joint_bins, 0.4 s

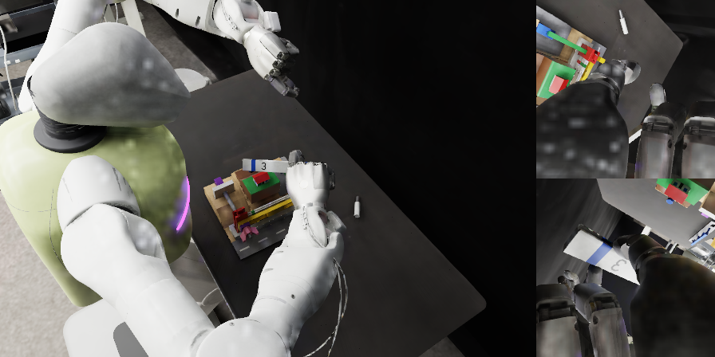R joints 123 -76 -48 114 -120 -46 12, 419 -152 319, 54 63 -56, -30 -48 -82, 24, tips -41 -76 199, -38 -108 198, -20 -74 103, 1 -77 96, 20 -84 87. L joints 141 -34 -48 91 -124 -40 21, 506 26 394, 62 -38 -69, -22 -92 31, 21, tips -44 77 198, -41 106 197, -20 74 102, 0 76 96, 18 82 86. Camera 68 -598 1023, 30 52 -80, 86 -50 0

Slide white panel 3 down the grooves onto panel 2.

128 128 128 128 128 128 128 0 128 128 128 128 128 128 128 128 128 128 128 128 128 128 128 81 137 183 159 139 121 164 63 128 128 128 128 128 128 128 128 128 128 128 128 128 128 128
